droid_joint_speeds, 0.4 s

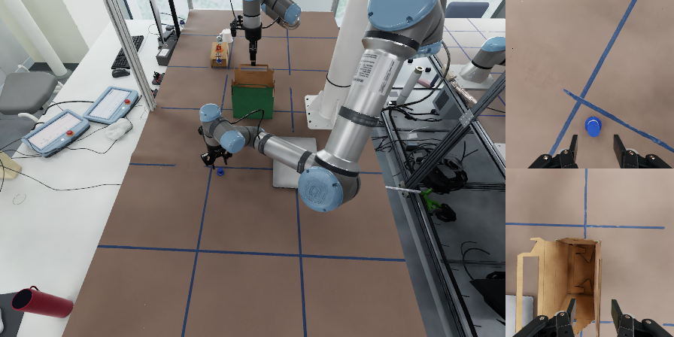R joints 36 -35 108 -125 114 62, 420 -46 286, 0 0 -100, -1 -100 0, 55. L joints -53 -110 -88 -105 -125 14, 558 420 67, 0 0 -100, -89 -46 0, 55. Camera 378 1109 1013, 2 -58 -82, -100 -4 -1

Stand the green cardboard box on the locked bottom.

[0.00, 0.00, 0.00, 0.00, 0.00, 0.00, 0.38, 0.00, 0.00, 0.00, 0.00, 0.00, 0.00, 0.38]
